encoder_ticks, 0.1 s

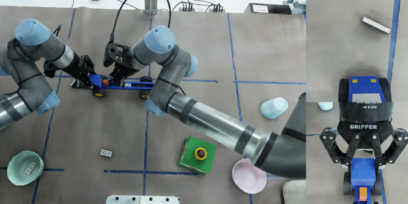R joints 36 -26 45 -30 124 -7, 551 137 105, 1 59 -81, 100 -1 0, 25. L joints -46 -122 -76 -129 -131 -157, 549 213 72, -2 -34 -94, 100 -1 -2, 47. Camera 195 -22 807, 35 0 -94, 2 -100 1
2453,1748,2557,1712,3460,1969,25,1521,658,1178,585,557,263,47

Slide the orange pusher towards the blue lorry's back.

2444,1775,2506,1736,3452,1972,25,1521,658,1178,585,557,263,6
